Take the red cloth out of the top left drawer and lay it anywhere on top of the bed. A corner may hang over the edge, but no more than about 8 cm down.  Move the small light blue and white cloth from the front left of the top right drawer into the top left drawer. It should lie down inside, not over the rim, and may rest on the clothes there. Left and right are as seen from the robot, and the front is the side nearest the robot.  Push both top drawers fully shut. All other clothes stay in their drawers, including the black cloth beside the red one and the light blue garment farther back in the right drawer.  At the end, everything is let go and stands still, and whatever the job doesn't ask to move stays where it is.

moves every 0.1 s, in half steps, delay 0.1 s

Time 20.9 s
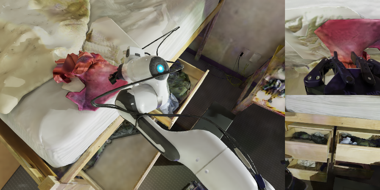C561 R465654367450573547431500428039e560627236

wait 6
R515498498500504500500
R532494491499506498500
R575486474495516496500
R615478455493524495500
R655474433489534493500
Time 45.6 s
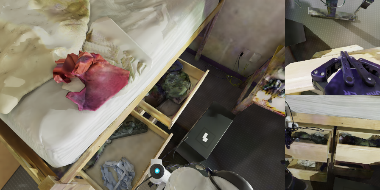C561 R520801259508599491426500433000e549633237

R473526529506490506500
R475518525506490506500
R477514524506490506500
R478516522505490504500
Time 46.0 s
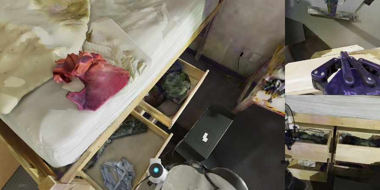C561 R519803260508599491427500432000e547636239

R483516519504494502500
R488514511
R494510506
R498504501
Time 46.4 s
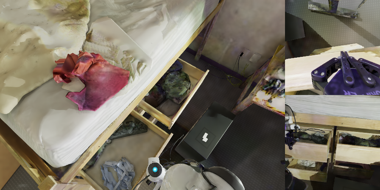C561 R516805262507600493429500429000e546638240

hold
R502496499
R502494499
R502494499
R502494499
R502494499
R502494499
R502494499
R502494499
R502494499
R502496499
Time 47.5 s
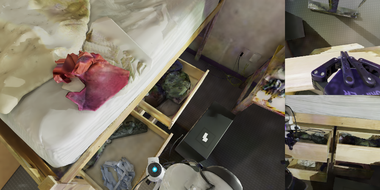C561 R516806263506600493429500429000e545639240

R502496496
R504498495
R504498495
R504500495
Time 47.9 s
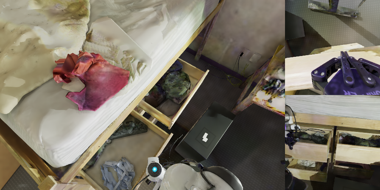C561 R516805263506600494429500429000e545638240

R503500498
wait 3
R491500508501500502500
R480500514
R467500523502498503500
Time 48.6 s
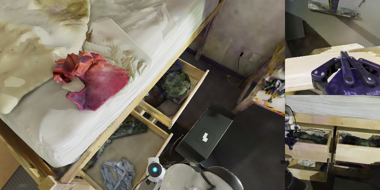C561 R516805262506600494429500429000e545638240

R456500532505498504500
R449502536505498504500
R445506536505496504500
R436510541505496504500
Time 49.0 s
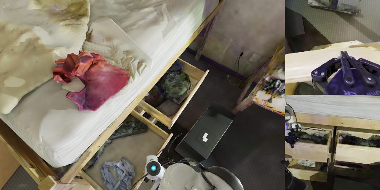C561 R513804266504600496429500429000e545638240

R429514545503496505500
R414518556507496508500
R396518568509496511500
R377518584514496517500
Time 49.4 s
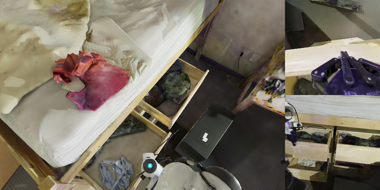C561 R506803271502600498430500428000e544639240

R363518591516496521500
R357520597520496523500
R354522599522496527500
R354526599523496528500
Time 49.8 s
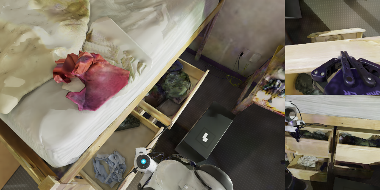C561 R491802283494600506432500427000e541644241

R357528600525496527500
R359530601527498531500
R361530600530498533500
R361530600532500537500
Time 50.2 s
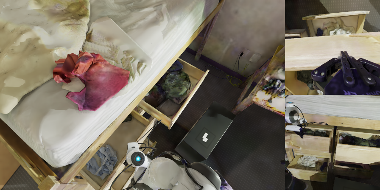C561 R473801295481597517434500425000e535652243

R363528599533500539500
R364528596532502540500
R364526596533502541500
R367526594532502540500
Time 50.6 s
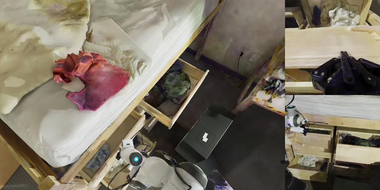C561 R456802308465589530435501424000e529664245

R370524592532502540500
R392524577526502534500
R413524561523502528500
R442524540515502519500
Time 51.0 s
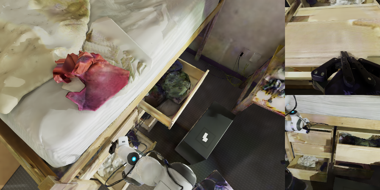C561 R441802319452577541435500424000e525678246

R465524524510502513500
R480524514505502509500
R487520510504502507500
R492520507503502505500
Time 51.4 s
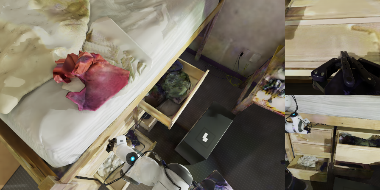C561 R436802322448573544436501423000e523684246

R494522506503504505500
R498522504503504505500
R497516499
R497508499
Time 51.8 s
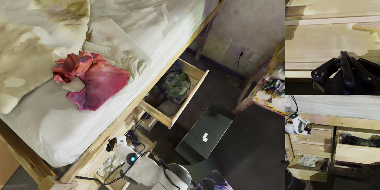C561 R435804323448572545435500424000e523687246

hold
R499494503
R501494502
R503496501
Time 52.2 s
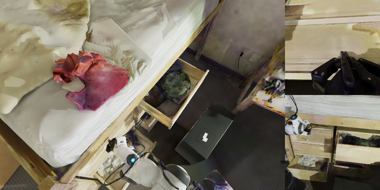C561 R434805323447571546435500424000e522689245

R503498498
R502500496
R502500496
R502500496
R502500496
R503500498
R503500498
R503500498
R503500498
R503500498
R503500498
R503500498
R521498497496502498500
R538498499494504497500
R588496501490512494500
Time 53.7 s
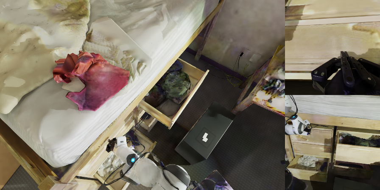C561 R435805323447571546434500425000e523688245

R630492502486518492500
R668488504482522489500
R688482499481524490500
R697476494481526490500
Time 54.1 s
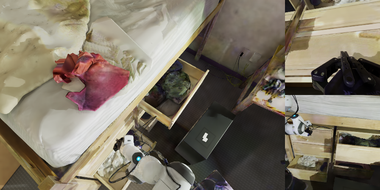C561 R453806325456577546427499431000e526680248

R697474487479526491500
R693474483479524491500
R687474481479524491500
R685474482479524491500
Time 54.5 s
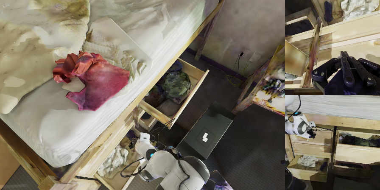C561 R483805326468584544417498444000e535667252

R682476484479524491500
R681478487476522491500
R678478489476522491500
R676478494479522491500
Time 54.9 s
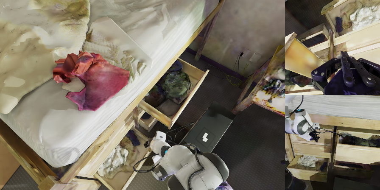C561 R513804325480590538410498457000e547657256

R674478498479522491500
R660480515482522492500
R648482533483522494500
R624486565490520499500
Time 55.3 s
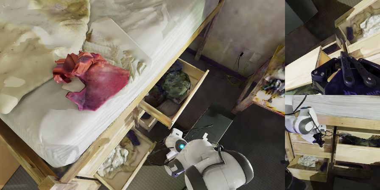C561 R539802324490595531405500469000e560650258

R604490590497520502500
R586496619500518504500
R576502638502516503500
R550508637504512502500
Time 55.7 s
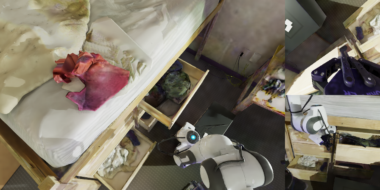C561 R560800332496596527401501483000e573647260

R531514627504510502500
R502520605506500503500
R480522587509496504500
R467522576512492505500
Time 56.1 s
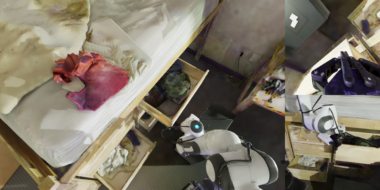C561 R569799347498596527400501491000e580650263

R462520570512490505500
R454516570514488504500
R450512570514488504500
R448512571515486503500
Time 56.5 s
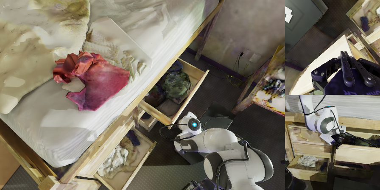C561 R565800352497596529401500489000e579654265

R445512570517486502500
R436512578520484503500
R426512584520484503500
R412512596524482505500
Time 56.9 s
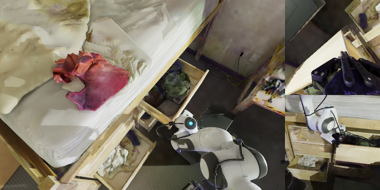C561 R559800357495594532401500486000e577657266

R396510608528482505500
R381510618531480506500
R370510624532480507500
R365510627534480508500
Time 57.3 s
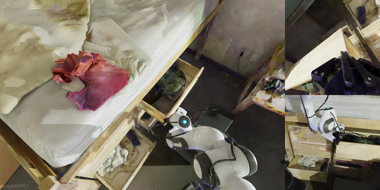C561 R547800366492592539402500480000e572663268

R364510630535480510500
R366510629535482510500
R368512628535484510500
R371512626536484512500
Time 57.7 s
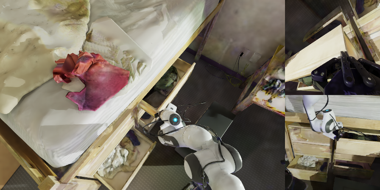C561 R529800379486587548404499472000e565674270

R371512626536486512500
R378510622536486512500
R383510617535486513500
R407510599530488508500
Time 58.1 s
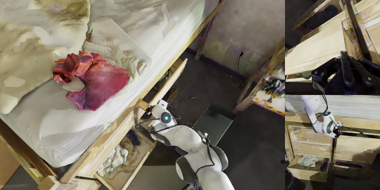C561 R512800392479580557406499467000e560690271

R433508584527492508500
R470504565522496506500
R494502550518498504500
R509502536514498501500
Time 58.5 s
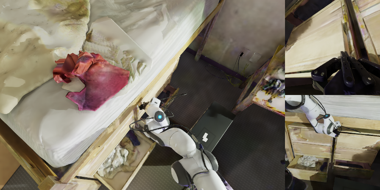C561 R500801399474574562407498463000e558708268

R514500529512498500500
R514498524509498500500
R514500520507498501500
R515496519507500501500
